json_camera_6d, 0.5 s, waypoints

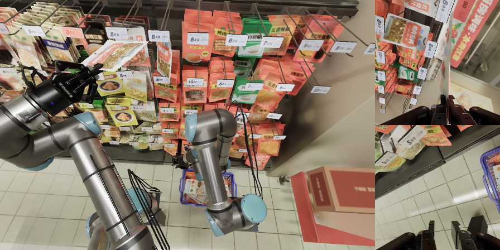R -89 290 1306, -51 42 75, 77 62 18, 28. L -241 -155 497, 64 -65 41, -27 -69 -67, 4. Camera 1941, 2 -53 -85
{"right": {"position": [-0.089, 0.290, 1.306], "rotation": [0.386, -0.666, 0.638, 0.766, 0.617, 0.180], "gripper": 0.028}, "left": {"position": [-0.241, -0.155, 0.497], "rotation": [-0.719, -0.316, 0.618, -0.268, -0.695, -0.667], "gripper": 0.004}}

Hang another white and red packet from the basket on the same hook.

{"right": {"position": [0.040, 0.430, 1.463], "rotation": [0.221, -0.870, 0.440, 0.971, 0.153, -0.184], "gripper": 0.028}, "left": {"position": [-0.240, -0.155, 0.497], "rotation": [-0.719, -0.316, 0.619, -0.269, -0.695, -0.667], "gripper": 0.000}}
